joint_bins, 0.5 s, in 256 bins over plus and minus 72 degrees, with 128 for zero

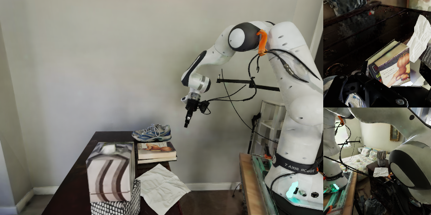R joints -20 28 -23 -111 41 105 -77, 459 -239 148, 5 62 -78, -23 77 60, 89. Camera 282 672 507, 34 -90 -26, -93 -37 5

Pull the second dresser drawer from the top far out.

110 157 142 143 156 145 93 255
